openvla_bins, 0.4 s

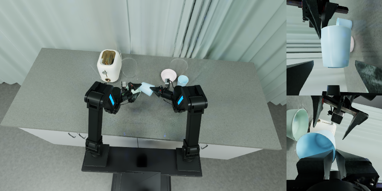R 53 -46 1043, -88 -37 29, -16 -35 -92, 4. L -24 -42 1067, 81 -40 42, -11 60 79, 83. Camera 1072, 0 -49 -87

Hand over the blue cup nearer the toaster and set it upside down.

128 128 128 128 128 128 0 138 123 134 128 132 133 255
